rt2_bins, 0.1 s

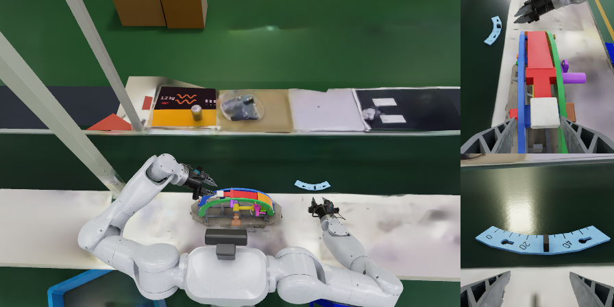R 416 -422 47, 88 4 -47, 2 -100 -5, 45. L 345 75 280, -1 -73 -68, -100 0 2, 35. Camera -124 -32 1317, 53 4 -85, 3 -100 -2

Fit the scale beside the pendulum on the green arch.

0 129 128 127 128 128 128 113 128 128 128 128 128 128 147
